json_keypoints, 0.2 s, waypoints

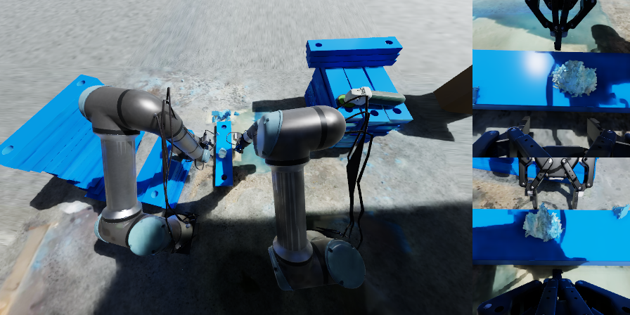R 539 99 30, -7 49 -87, 99 15 0, 0. L 516 258 16, 7 -49 -87, -99 -15 0, 88. Camera 73 -3 940, 41 9 -91, 11 -99 -5
{"right": {"points": [547.5, 39.6, 133.8, 529.3, 97.2, 29.7, 549.0, 100.1, 29.8]}, "left": {"points": [507.4, 316.8, 120.1, 462.8, 249.7, 16.2, 569.2, 265.9, 15.8]}}

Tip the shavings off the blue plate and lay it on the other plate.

{"right": {"points": [546.3, 44.5, 127.0, 527.7, 102.1, 22.9, 547.6, 105.1, 22.9]}, "left": {"points": [508.9, 311.9, 115.3, 464.1, 244.8, 11.4, 570.5, 260.8, 11.0]}}
